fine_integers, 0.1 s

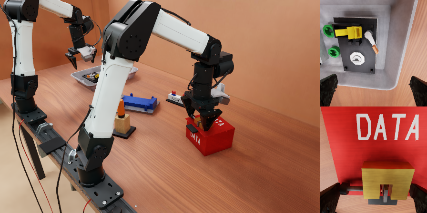R 363 -314 97, 1 0 -100, -33 -94 0, 91. L 333 389 119, 10 5 -99, -100 0 -10, 90. Camera -183 -695 521, 60 62 -50, 72 -70 0
36333,-31447,9748,-30946,5211,-90,9075,33296,38933,11930,-21512,21437,-511,9014

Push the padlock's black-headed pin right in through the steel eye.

36324,-31475,9744,-30961,5218,-87,4833,33296,38934,11930,-21526,21448,-535,9084
